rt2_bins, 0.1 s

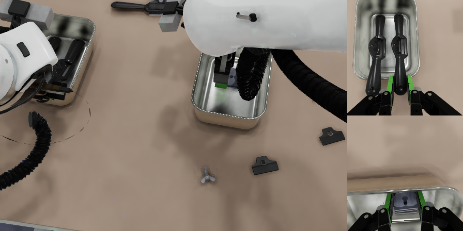R 543 -97 17, 0 0 -100, 99 -11 0, 43. L 427 214 72, 48 -4 -88, -10 -100 0, 26. Camera -35 -59 752, 54 5 -84, 10 -99 0

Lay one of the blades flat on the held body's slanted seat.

0 128 128 140 128 128 128 185 125 129 134 128 119 127 233
